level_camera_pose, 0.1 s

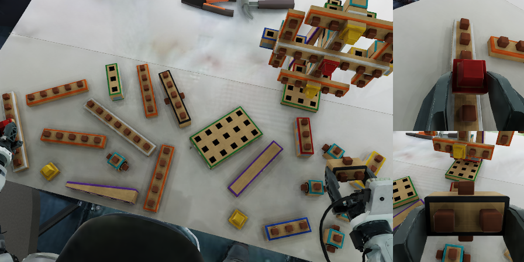R 288 544 141, -7 31 95, 100 0 7, 63. L -462 646 273, -25 44 86, 91 -19 36, 31. Camera 687, 0 92 38, 100 0 0
R572636285493531595600500507063 L384661318475544586591481536031

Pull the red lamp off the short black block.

R572636285494531595600501507023 L386662319472557577592493538000
